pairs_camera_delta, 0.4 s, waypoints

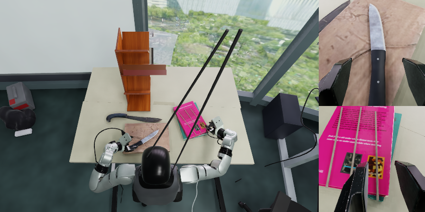R 300 113 1163, -45 -34 82, 85 -46 28, 30. L -149 213 1121, 69 -9 72, 53 73 -42, 61. Camera 1170, 2 -51 -86

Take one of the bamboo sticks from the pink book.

R: position x=-17 y=-10 z=+28 rotation rx=+3.4 ry=-2.3 rz=+1.1 grip=-1 | L: position x=+16 y=+6 z=+24 rotation rx=+0.0 ry=+0.3 rz=+0.5 grip=-7
